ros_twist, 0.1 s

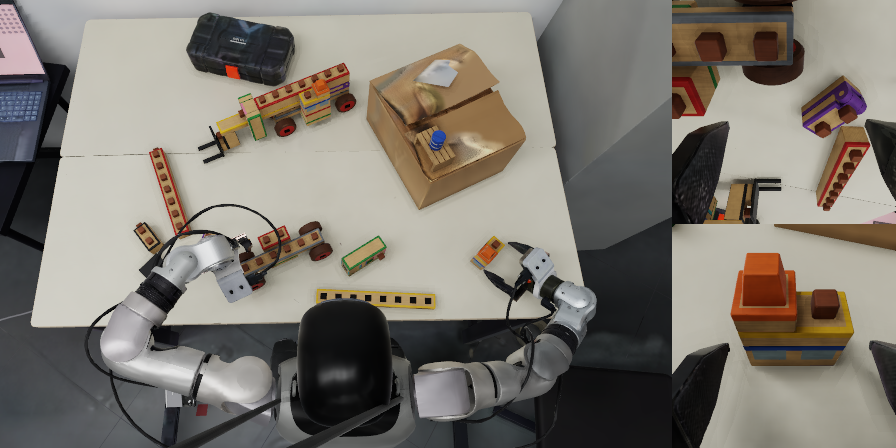R 260 -343 43, 63 62 -47, 70 -71 1, 81. L 267 227 106, 22 11 -97, -41 91 1, 77. Camera 14 3 1034, 32 0 -95, -2 -100 -1

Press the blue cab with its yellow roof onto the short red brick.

right_twist: {linear: {x: -0.002, y: 0.007, z: -0.009}, angular: {x: 0.00, y: 0.04, z: 0.04}}
right_gripper: {position: 0.082}
left_twist: {linear: {x: 0.000, y: 0.000, z: 0.000}, angular: {x: 0.00, y: 0.00, z: 0.00}}
left_gripper: {position: 0.079}
